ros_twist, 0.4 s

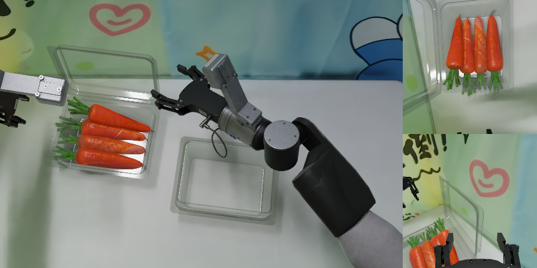R 583 94 195, 65 72 -25, 71 -69 -14, 70. L 567 396 158, 12 -8 -99, -97 21 -14, 40. Camera 174 66 988, 35 -3 -94, -8 -100 0

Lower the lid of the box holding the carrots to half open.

right_twist: {linear: {x: 0.060, y: 0.069, z: -0.022}, angular: {x: -0.03, y: -0.01, z: 0.01}}
right_gripper: {position: 0.070}
left_twist: {linear: {x: 0.000, y: 0.000, z: 0.000}, angular: {x: 0.00, y: 0.00, z: 0.00}}
left_gripper: {position: 0.040}
